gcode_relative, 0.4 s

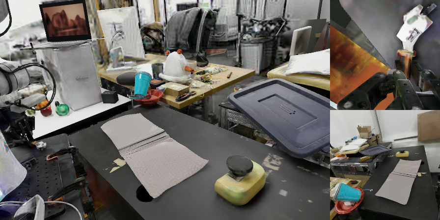R 54 283 37, 7 -9 -99, -63 -78 2, 20. Camera 224 -651 477, 41 81 -43, 87 -49 -9

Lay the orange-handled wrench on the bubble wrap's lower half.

G91 G1 X15.5 Y0.3 Z25.5 A-0.8 B0.2 C-0.6 S0.0
